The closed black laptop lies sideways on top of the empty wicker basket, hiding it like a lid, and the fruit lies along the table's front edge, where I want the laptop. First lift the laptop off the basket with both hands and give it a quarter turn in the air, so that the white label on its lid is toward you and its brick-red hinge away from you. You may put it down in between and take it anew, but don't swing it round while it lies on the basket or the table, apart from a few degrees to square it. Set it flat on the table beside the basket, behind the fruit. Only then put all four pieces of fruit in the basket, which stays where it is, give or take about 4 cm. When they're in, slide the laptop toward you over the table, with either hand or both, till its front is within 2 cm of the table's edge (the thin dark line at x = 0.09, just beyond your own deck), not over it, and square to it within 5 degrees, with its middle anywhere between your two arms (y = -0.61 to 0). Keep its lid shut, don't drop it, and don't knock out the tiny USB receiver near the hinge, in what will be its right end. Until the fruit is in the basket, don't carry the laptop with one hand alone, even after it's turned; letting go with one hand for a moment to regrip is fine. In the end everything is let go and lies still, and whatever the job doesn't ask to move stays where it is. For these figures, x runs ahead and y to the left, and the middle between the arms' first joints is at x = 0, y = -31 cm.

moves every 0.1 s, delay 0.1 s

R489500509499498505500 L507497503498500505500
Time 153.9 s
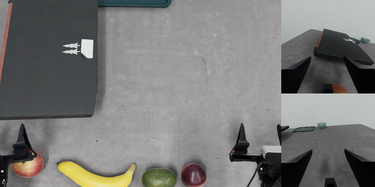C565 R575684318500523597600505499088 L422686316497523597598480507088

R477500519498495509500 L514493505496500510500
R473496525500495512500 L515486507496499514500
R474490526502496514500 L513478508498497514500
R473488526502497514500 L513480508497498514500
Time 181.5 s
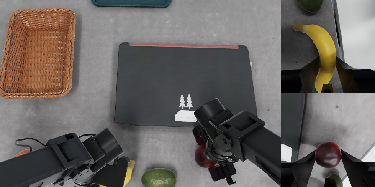C565 R546708305494600506535508407061 L475706287508600498482500402039

R501500502501500499487 L493471510499484497490
R501500502501500499488 L496476510500487497490
R500484502501499500490 L495480511499486497490
R499469503502498500490 L492479513499483497490
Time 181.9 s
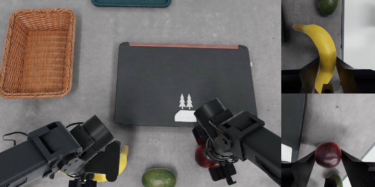C565 R546708306494600507535509407061 L473698290511599499496499400039

R496460503503495501490 L492477517500482496490
R495461501503492500490 L493482515500484497490
R493463501503491500490 L494486513500486497490
R489465505505488501490 L493486516501485497490
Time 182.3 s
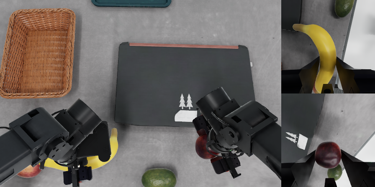C565 R544694308492599512541514410061 L470692296515599501517499401039

R487469507506487501490 L493486517501485496490
R488476507506488501490 L494489515501487497490
R492485504504491500490 L494490515502486497490
R495492501502494500490 L494491516502486497490
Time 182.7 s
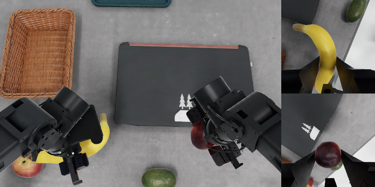C565 R540683311488598519553522418061 L467688301518598505536498407039

R497495500501496500490 L494492516502487497490
R498496500 L498494511502492497490
R498497500 L499495510502493498490
R499498500 L499495510502493498490
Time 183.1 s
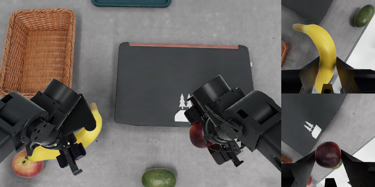C565 R539682311488597519556522420061 L465686305519598508547498412039

R499498500 L498496512502493498490
R499498499 L497496511503493498490
L498496511503493498490
L498496511503493498490
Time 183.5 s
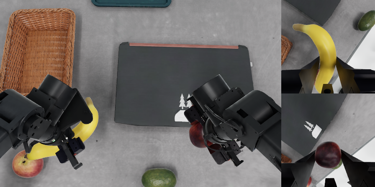C565 R539682311488597519556522420061 L464685307520597511553498416039

L498497509502495499490
L499497506502497499490
L500497504
L501497504
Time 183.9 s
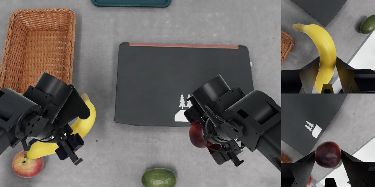C565 R539682311488597519556522420061 L463685309521597513558498418039

L501498504
L501498504
L500498503
L500498502
hold
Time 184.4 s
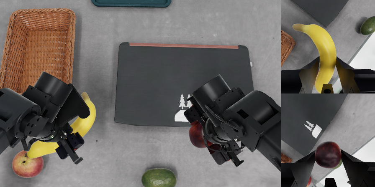C565 R539682311488597519556522420061 L463685310521597514558499419039

hold
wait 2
R494500503501496500490 L494500513499497501490
R489500505503492500490 L487500526499493502490
R485500507504489500490 L482501532498491502490
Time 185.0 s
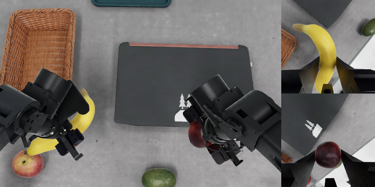C565 R537682312487597519560523423061 L461684315520597515562499422039

R485500508505488499490 L482502531498491502490
R485500508505488499490 L482502531497491502490
R486499508505488499490 L482502531497491502490
R486499509506489499490 L482502531497491502490
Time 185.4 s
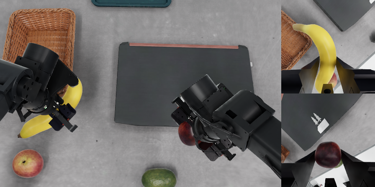C565 R531682313484596521571526434061 L454684328516598515572499431039

R486499509506489499490 L482503530497492502490
R486500509506489499490 L482503530497491502490
R485500510506488499490 L481503530497491502490
R485499510506488498490 L481503530497490502490
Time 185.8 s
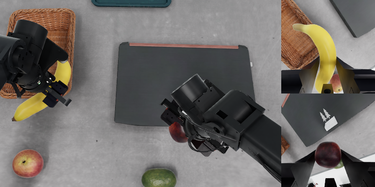C565 R526682315481595523579529445061 L448684339513598515579499439039

R485499510506489498490 L481504530496490502490
R485499509507489499490 L482505530496490502490
R485500509507489499490 L482506529496489502490
R485499510506489499490 L482506528496489502490
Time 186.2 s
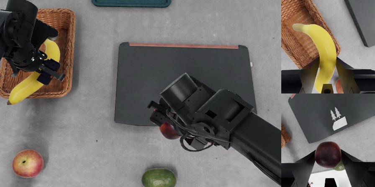C565 R520682317479594526586531459061 L441685352509599515586500449039

R485499510506489498490 L482507529495489501490
R485499510507488499490 L481508529495489501490
R485499509507488499490 L481509528495488501490
R484499510507489499490 L482509527495488501490
